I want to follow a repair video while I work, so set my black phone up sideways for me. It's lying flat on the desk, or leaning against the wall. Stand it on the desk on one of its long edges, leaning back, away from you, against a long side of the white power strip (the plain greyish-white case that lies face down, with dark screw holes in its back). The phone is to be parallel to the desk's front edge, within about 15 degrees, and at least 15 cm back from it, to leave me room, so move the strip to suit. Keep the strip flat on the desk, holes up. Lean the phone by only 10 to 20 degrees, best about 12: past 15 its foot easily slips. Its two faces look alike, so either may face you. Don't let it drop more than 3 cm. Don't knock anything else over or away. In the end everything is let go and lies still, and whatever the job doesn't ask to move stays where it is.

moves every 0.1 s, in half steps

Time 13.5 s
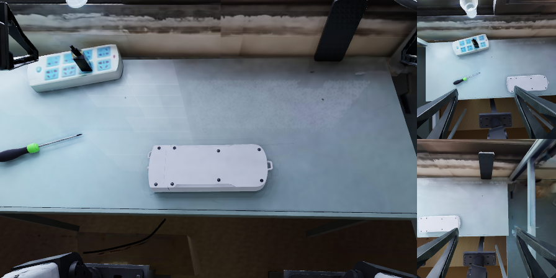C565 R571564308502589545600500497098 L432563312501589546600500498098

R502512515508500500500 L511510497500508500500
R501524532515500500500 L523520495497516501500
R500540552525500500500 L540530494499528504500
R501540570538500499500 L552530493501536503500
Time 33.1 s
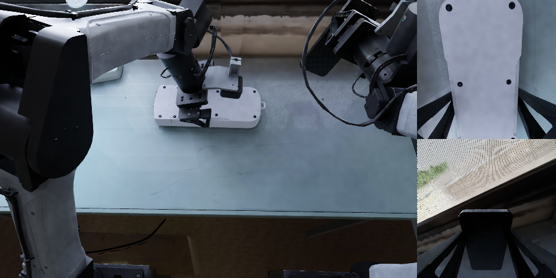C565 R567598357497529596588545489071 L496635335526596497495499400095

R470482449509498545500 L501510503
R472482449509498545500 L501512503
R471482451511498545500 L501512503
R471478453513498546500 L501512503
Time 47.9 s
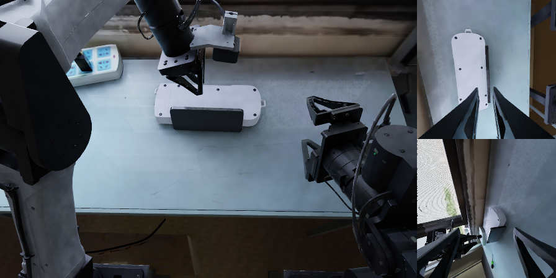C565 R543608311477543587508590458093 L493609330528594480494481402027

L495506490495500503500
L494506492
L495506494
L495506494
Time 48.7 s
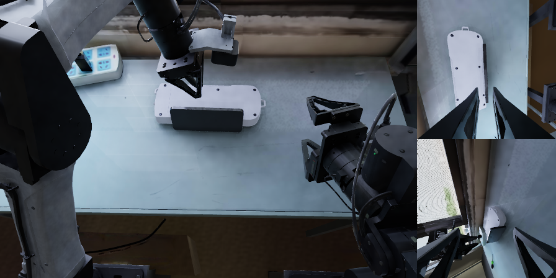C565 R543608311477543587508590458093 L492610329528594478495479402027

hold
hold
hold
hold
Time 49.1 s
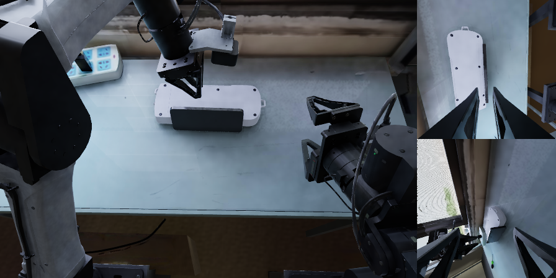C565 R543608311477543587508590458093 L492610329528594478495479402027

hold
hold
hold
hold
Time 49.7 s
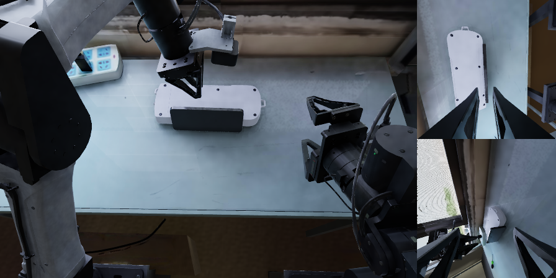C565 R543608311477543587508590458093 L492610329528594478495479402027

done
